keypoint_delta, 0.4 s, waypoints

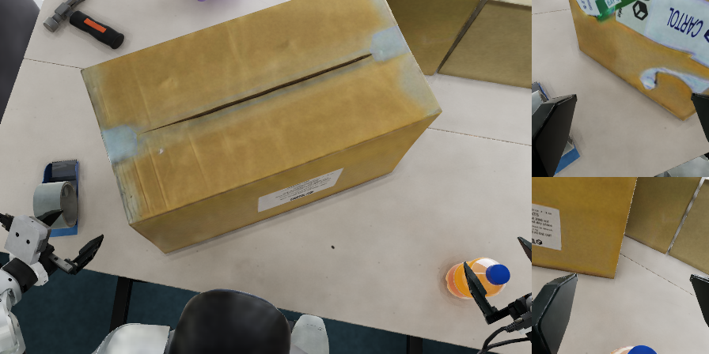R 334 698 88, -39 18 90, 89 -17 42, 82. L -306 768 145, 47 51 72, 86 -8 -50, 82. Camera 919, 0 96 29, 100 0 0

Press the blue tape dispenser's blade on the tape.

R501544411551484547567480493 L472496533456545515435541468
